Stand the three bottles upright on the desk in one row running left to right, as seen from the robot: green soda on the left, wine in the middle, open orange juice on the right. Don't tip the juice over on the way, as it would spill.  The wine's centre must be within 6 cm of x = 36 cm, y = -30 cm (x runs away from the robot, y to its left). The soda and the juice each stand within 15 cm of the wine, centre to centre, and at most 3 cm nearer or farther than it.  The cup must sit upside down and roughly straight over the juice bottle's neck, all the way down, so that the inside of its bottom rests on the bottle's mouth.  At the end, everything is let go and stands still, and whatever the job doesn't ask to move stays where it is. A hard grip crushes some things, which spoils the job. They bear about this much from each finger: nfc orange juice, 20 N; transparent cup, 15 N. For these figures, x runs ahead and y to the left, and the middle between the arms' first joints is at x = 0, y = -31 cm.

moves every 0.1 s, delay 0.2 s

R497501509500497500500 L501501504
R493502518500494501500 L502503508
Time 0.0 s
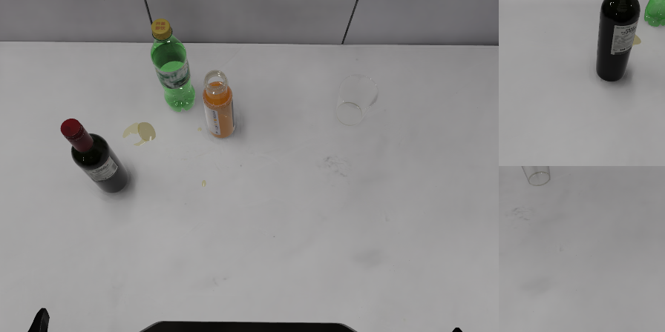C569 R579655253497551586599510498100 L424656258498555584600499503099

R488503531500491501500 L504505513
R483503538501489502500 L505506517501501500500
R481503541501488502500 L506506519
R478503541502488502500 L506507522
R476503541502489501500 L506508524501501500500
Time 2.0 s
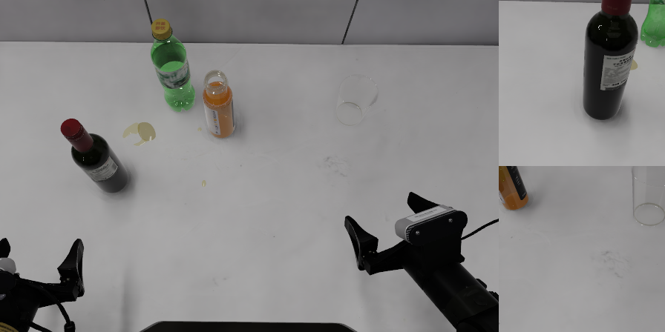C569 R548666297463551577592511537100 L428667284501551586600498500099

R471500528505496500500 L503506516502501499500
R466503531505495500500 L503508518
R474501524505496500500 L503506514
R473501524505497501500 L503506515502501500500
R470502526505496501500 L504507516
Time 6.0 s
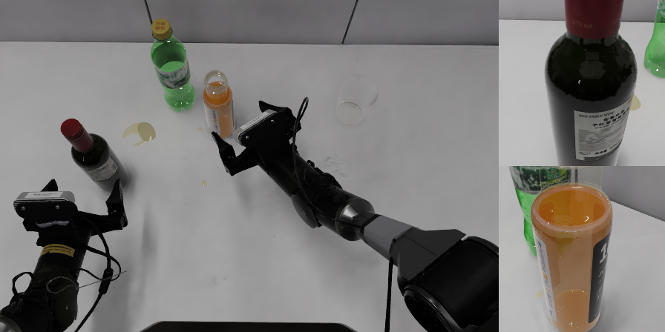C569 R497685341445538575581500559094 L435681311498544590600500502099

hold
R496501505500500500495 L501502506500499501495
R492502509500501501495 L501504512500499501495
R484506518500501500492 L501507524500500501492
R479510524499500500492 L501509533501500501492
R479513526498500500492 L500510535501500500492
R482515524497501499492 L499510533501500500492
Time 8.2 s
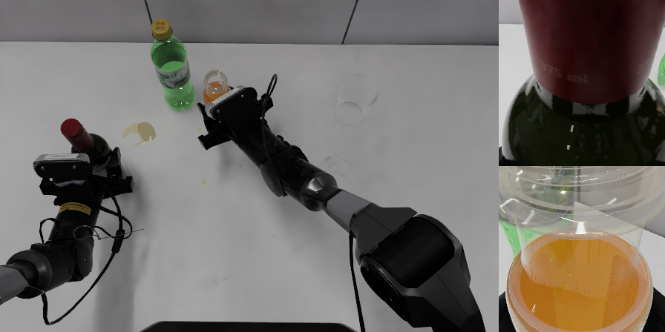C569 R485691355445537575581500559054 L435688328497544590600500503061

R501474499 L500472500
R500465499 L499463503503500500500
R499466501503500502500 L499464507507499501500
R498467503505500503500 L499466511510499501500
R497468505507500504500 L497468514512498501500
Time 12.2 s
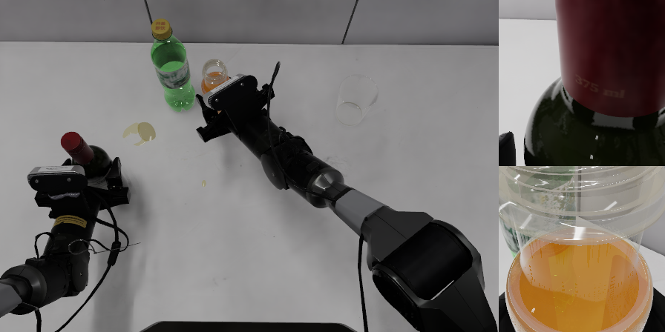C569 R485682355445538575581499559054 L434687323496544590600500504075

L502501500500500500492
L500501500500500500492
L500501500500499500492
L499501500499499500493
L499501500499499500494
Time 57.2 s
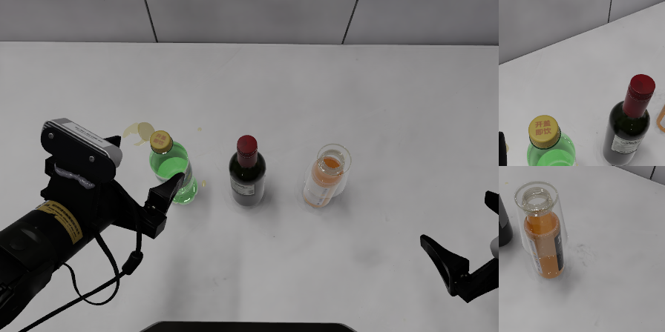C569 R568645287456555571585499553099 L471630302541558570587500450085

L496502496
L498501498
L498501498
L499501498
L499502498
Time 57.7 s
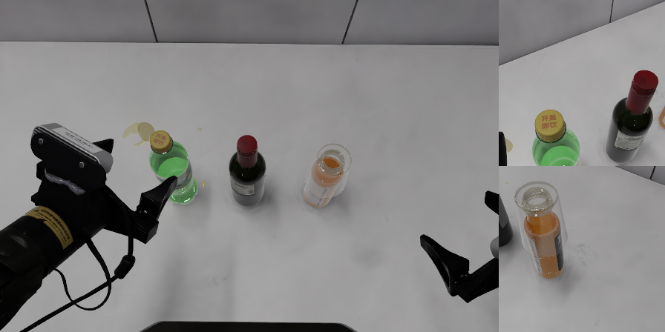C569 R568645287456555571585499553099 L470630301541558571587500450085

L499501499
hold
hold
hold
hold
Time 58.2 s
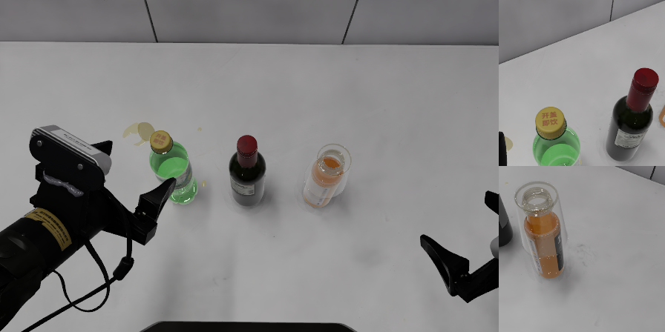C569 R568645287456555571585499553099 L469631300541558571587500450085

hold
hold
hold
hold
hold
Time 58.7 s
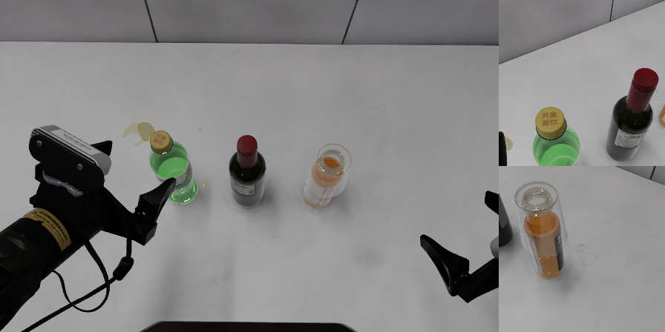C569 R568645287456555571585499553099 L469631300541558571587500450085

hold
hold
hold
hold
hold
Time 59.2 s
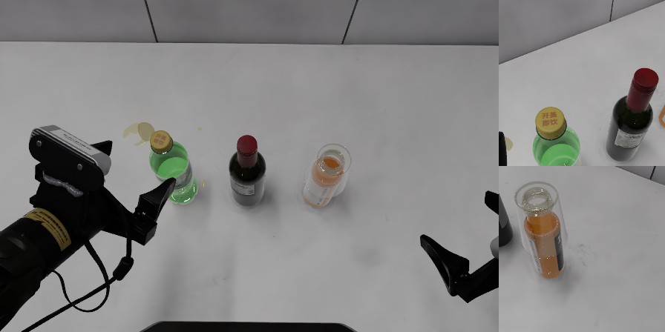C569 R568645287456555571585499553099 L469631300541558571587500450085

done
